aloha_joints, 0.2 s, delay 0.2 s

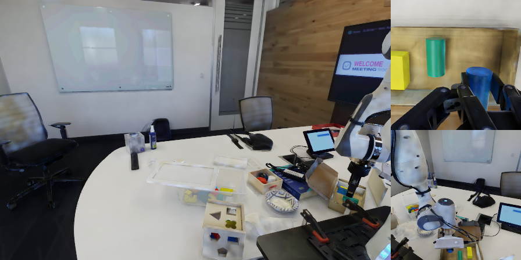R joints -44 37 0 -137 2 175 -77, 332 -325 87, 0 -1 -100, -50 87 0, 31. Camera -164 604 670, 90 -28 -35, -29 -96 2
[-0.765, 0.654, -0.008, -2.387, 0.034, 3.048, -1.345, 0.35]

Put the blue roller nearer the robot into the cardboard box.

[-0.770, 0.773, -0.003, -2.328, 0.035, 3.105, -1.347, 0.00]
